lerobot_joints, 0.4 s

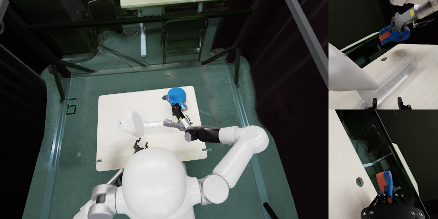R joints 91 49 -137 -111 41 9 -55, 518 -128 205, 92 36 -17, 33 -45 83, 8. L joints 27 42 37 -114 3 -2 21, 310 102 89, 87 -42 -25, -49 -80 -36, 50. Camera 68 -42 1275, 37 -2 -93, -10 -100 -2
{"right_j1.pos": 91.3, "right_j2.pos": 49.2, "right_j3.pos": -137.0, "right_j4.pos": -110.6, "right_j5.pos": 41.2, "right_j6.pos": 9.5, "right_j7.pos": -54.7, "right_grip.pos": 11, "left_j1.pos": 27.2, "left_j2.pos": 41.9, "left_j3.pos": 37.0, "left_j4.pos": -114.1, "left_j5.pos": 3.4, "left_j6.pos": -2.1, "left_j7.pos": 21.2, "left_grip.pos": 71}

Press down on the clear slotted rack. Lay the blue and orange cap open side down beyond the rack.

{"right_j1.pos": 82.2, "right_j2.pos": 48.1, "right_j3.pos": -140.4, "right_j4.pos": -94.5, "right_j5.pos": 14.8, "right_j6.pos": 9.3, "right_j7.pos": -50.3, "right_grip.pos": 0, "left_j1.pos": 33.3, "left_j2.pos": 38.0, "left_j3.pos": 28.2, "left_j4.pos": -126.9, "left_j5.pos": -25.1, "left_j6.pos": 4.6, "left_j7.pos": 21.7, "left_grip.pos": 97}
